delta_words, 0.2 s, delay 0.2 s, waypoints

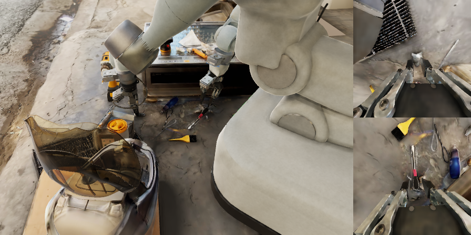R 122 727 946, -24 97 -10, -79 -14 59, 32. L -174 776 944, 9 99 11, -15 -9 98, 18. Camera 795, 0 65 76, 100 0 0

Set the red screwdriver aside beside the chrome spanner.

R left 2 down 8 away 3 tipaway 1 ccw 2 open 1 L right 2 down 2 tipaway 0 open 15
